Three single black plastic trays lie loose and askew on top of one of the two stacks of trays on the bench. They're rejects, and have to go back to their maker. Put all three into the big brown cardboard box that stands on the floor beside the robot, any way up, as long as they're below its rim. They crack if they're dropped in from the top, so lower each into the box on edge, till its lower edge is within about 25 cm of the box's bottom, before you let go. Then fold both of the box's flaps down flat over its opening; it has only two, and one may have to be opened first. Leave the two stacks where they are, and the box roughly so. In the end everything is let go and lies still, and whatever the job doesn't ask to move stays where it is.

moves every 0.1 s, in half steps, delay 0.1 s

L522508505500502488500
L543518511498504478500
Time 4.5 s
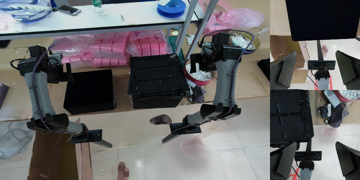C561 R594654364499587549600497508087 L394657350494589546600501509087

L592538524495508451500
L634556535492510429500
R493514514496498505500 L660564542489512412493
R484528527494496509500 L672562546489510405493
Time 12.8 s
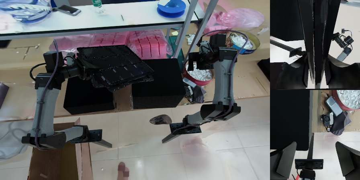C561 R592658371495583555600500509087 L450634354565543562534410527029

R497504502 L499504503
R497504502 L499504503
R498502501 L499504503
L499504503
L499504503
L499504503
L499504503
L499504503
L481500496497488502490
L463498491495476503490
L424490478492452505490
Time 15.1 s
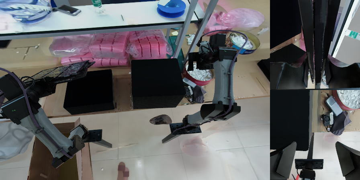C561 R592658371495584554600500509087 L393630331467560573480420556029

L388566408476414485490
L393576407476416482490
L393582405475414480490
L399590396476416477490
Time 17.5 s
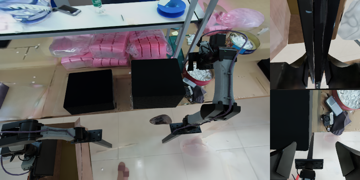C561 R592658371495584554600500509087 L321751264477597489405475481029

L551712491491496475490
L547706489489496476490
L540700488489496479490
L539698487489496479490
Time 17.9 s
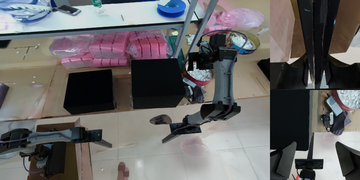C561 R592658371495584554600500509087 L322784264482598490404480480029

L546700490489496479490
L562688493490496473490
L576674496492496469490
L588632500493496467490
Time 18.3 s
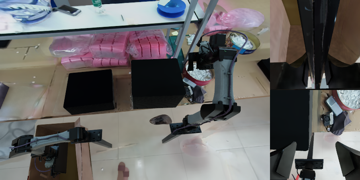C561 R592658371495584554600500509087 L316816262478597489405476480029

L591598501493498467490
L592562502493498467490
L591544501493496467490
L595536503492496465490
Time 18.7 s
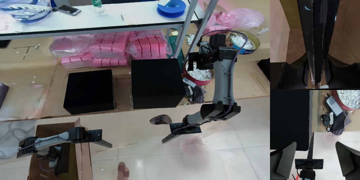C561 R592658371495584554600500509087 L314824262477597488405475480029

L600536504492496465490
L603536505493498464490
L602536503493496464490
L600536504494496466490
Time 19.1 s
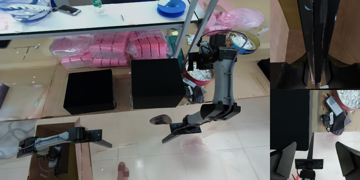C561 R592658371495584554600500509087 L315824261478597487405475480029

L594530506495498467490
L578522507499498472490
L554512506500500478490
L528504503501500487490
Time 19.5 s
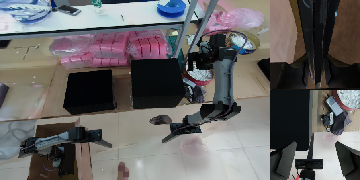C561 R592658371495584554600500509087 L324828261488598484403485479029

L511498502500500493490
hold
hold
L498496501
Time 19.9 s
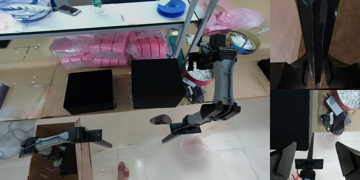C561 R592658371495584554600500509087 L327828261492598484403488479029

L496496500
L494496502
L493496500
L493496500
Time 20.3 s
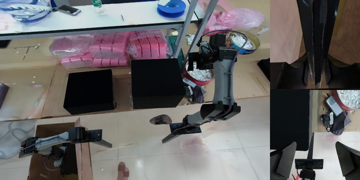C561 R592658371495584554600500509087 L327828262493598484403489479029

L493496500
L493496500
L493496500
L493496500
L493498500
L492496498
L493498497501500502536
L494498499501500502536
L494498499501500502529
L494498499
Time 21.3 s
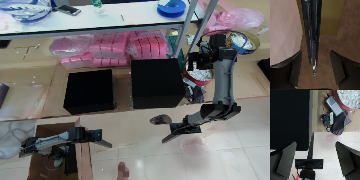C561 R592658371495584554600500509087 L327828262493598484403489479063

L494498499
L496498498
hold
L500472500504500500500
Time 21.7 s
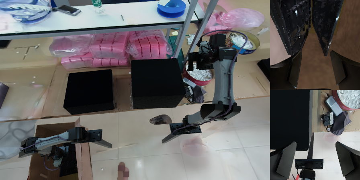C561 R592658371495584554600500509087 L327828262492598484403489479063

L499444503509502499500
L505388504515502497500
L511348502523504495500
L529342474523504492500
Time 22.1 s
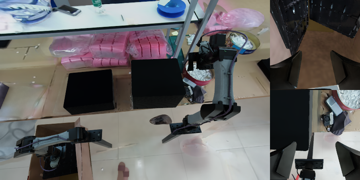C561 R592658371495584554600500509087 L324816261490599486403488479063

L542358451522504490500
L573396415516506487493
L604428395512508482493
L616446377508510483490
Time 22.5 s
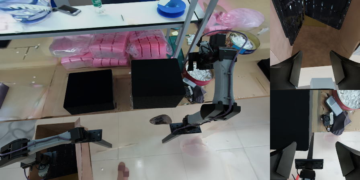C561 R592658371495584554600500509087 L324791247488599490404486476059

L612450368506512484494
L603446365503516486491
L591442360501518490494
L579438354499518491491
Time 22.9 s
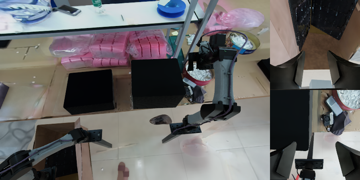C561 R592658371495584554600500509087 L339781221493599489404491473048

L579434349497516492494
L582442350499516491492
L585448352502516492495
L588470353505514490500
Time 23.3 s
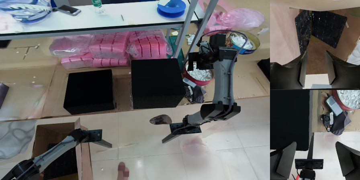C561 R592658371495584554600500509087 L348769191493598482404488475038

L593504359512514490500
L585572414520514487500
L576620467529514486500
L551660527530512488500
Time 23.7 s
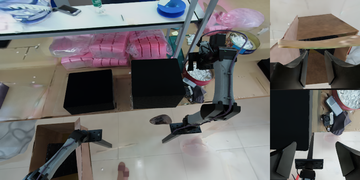C561 R592658371495584554600500509087 L358762159493596473404486476036

L528676546526510493500
L509638580521510496500
L494592587514508500500
L483548599511506502500
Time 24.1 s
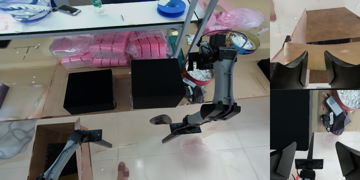C561 R592658371495584554600500509087 L364782165498599485403495477036

L469512603509506506500
L456482590502504511500
L451472579499500513500
L447484584499498513500
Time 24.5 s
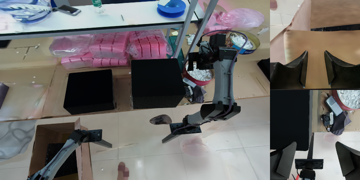C561 R592658371495584554600500509087 L363785184500600494402499481036

L445500600500496512500
L441524615504496509500
L438540621505496508500
L435560609504496509500
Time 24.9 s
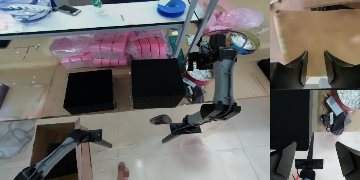C561 R592658371495584554600500509087 L357784201499600495402498482036

L438574599502494511500
L445598585504492509500
L460626585509492506500
L480644580514492503500
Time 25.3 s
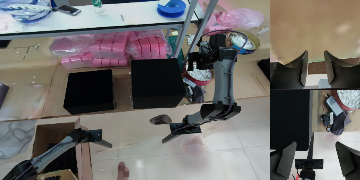C561 R592658371495584554600500509087 L346792213495600493402494483036

L481638562512494504500
L481610536506494506500
L485588524504496507500
L495564522505496504500
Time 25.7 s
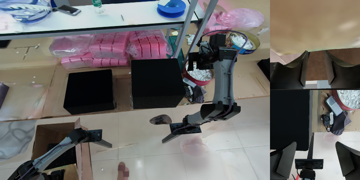C561 R592658371495584554600500509087 L342809220495600496402495481036

L505554526508498502500
L515518531510498501500
L522486534509500499500
L528462536511500498500
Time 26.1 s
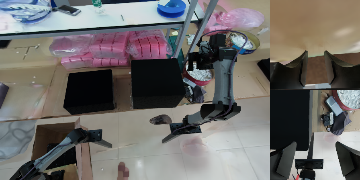C561 R592658371495584554600500509087 L342813221494600496402494480036

L521438525507500500500
L503450508
L501474509505500504500
L510500520507502500500
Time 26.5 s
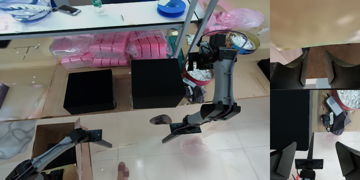C561 R592658371495584554600500509087 L342804221494600495402493480036

L520512530511502498500
L520512530511500498500
L518510529511500498500
L515510524509500499500
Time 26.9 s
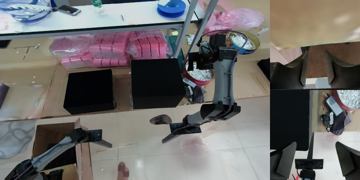C561 R592658371495584554600500509087 L342804222493600496402493480036

L511508517506500498500
L509508511
L510508508
L509508506
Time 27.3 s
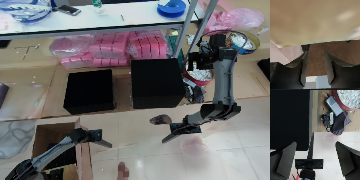C561 R592658371495584554600500509087 L342804223493600498402492480036

L509508506
L509508506
L509508506
L509508506
L508506505
L504504502
hold
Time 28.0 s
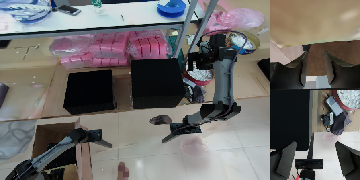C561 R592658371495584554600500509087 L343805224494600499402493479036

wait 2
L519482504
L537466509
L571426518499500498500
L579382508494502502500
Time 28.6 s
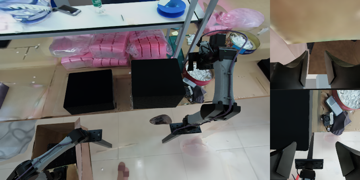C561 R592658371495584554600500509087 L352805230499600504402500478036

L576354492485504507500
L574352481480506510500
L587368491482508509500
L605382504486510504500
